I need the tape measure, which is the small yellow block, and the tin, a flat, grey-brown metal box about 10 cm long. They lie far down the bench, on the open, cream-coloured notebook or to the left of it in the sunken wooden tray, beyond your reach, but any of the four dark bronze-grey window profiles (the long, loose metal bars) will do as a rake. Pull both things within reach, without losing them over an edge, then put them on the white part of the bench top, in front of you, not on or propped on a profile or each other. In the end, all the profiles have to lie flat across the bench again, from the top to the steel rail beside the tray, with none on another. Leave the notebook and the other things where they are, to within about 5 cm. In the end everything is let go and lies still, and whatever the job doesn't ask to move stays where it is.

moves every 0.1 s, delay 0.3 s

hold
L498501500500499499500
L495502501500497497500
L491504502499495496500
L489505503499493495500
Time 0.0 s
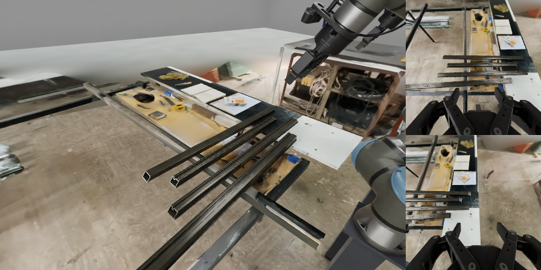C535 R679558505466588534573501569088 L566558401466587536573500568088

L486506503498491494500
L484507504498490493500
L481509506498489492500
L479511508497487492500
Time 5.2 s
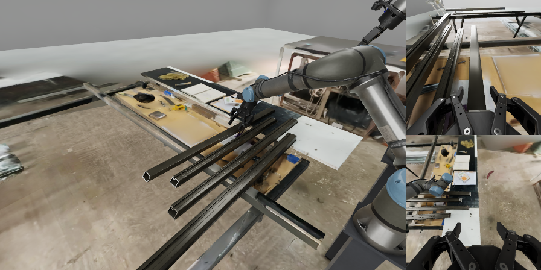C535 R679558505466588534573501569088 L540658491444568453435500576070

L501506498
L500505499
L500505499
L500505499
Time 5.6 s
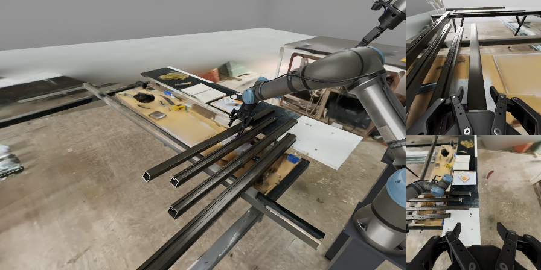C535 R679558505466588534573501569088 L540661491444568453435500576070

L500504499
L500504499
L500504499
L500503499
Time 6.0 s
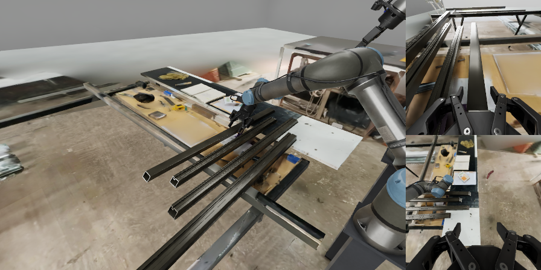C535 R679558505466588534573501569088 L540662491444568453435500576070

L500503499
L500503499
L500504499
L500504499
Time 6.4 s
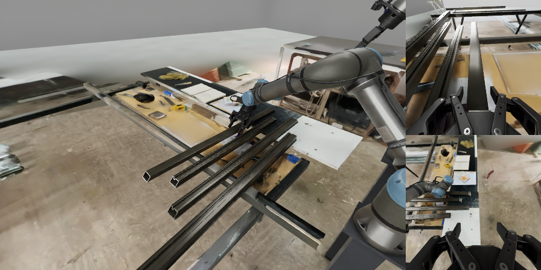C535 R679558505466588534573501569088 L540663491444568453435500576070

L500504499
L500504499
L500504499
L500503499
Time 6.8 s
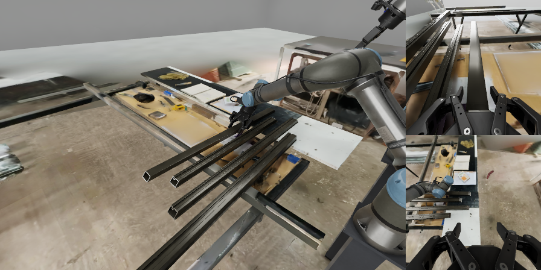C535 R679558505466588534573501569088 L540664491444568453435500576070

L500502499
L500501499500500500460
L500501499500500500460
L500501499500500500460
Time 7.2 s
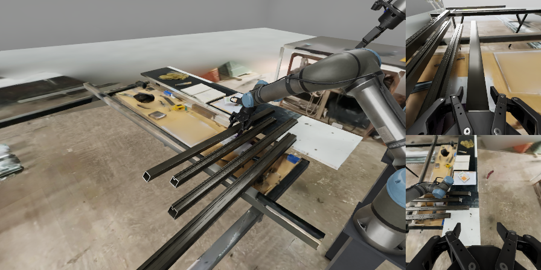C535 R679558505466588534573501569088 L540665491444568453435500576070

L500500500500500500460
L500501500500500500460
L501501500500500500460
L501501500500500500460
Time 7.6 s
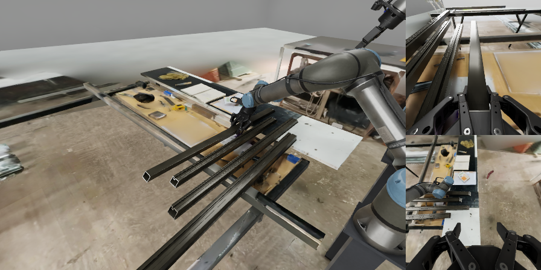C535 R679558505466588534573501569088 L540665491444568453435500576046

L501501499
hold
hold
hold
hold
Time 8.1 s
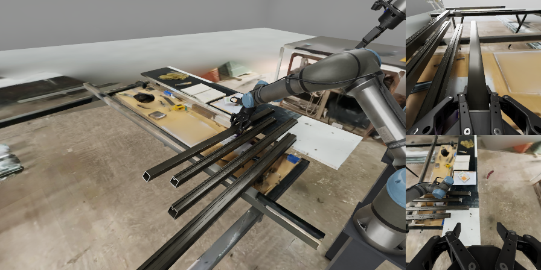C535 R679558505466588534573501569088 L540665491444568453435500576046

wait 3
L501493500
L501485500
L498471502502502500490
L495460505505505502460
L492461508509509505460
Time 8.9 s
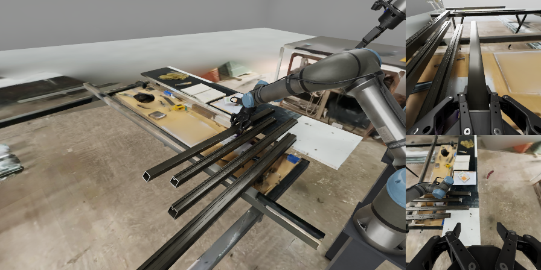C535 R679558505466588534573501569088 L540665490444568452435500576045

L490468509511512506460
L488473511513515507490
L487474511514516507490
L487475512514515507490
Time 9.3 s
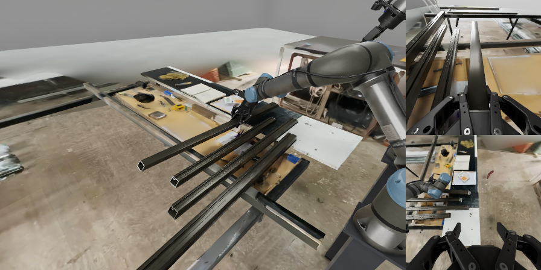C535 R679558505466588534573501569088 L539653492439569462441493581045

L488474512515515506490
L488474512515515505490
L488474511515516505490
L488474512515515504490
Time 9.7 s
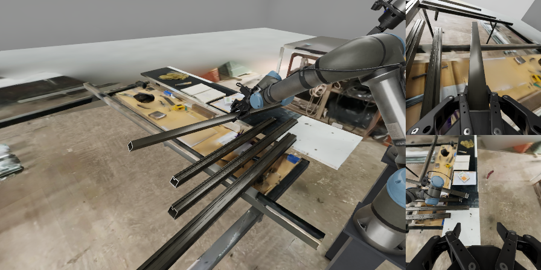C535 R679558505466588534573501569088 L535645497428568487459474588045

L488474512516515503490
L488474512516515502490
L488474512516515501490
L489474512516515500490
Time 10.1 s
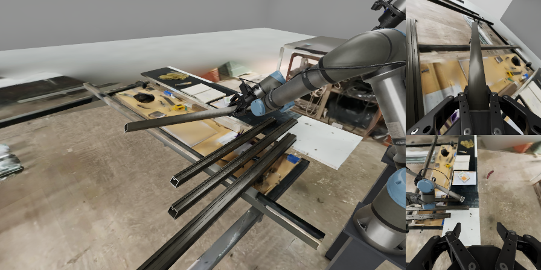C535 R679558505466588534573501569088 L531637501425564515479456587045

L489473512517515498490
L489473511516515497490
L489473511516515496490
L490473511515515494490
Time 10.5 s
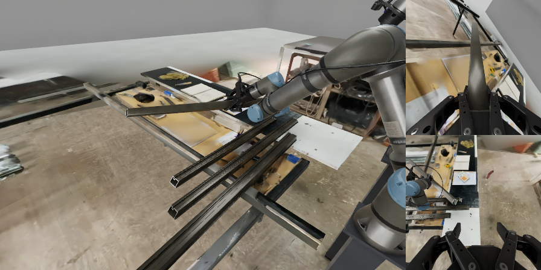C535 R679558505466588534573501569088 L527629506430559541495438579045

L490473511515514492490
L489473511514514491490
L489473511514513490490
L489473511512513488490
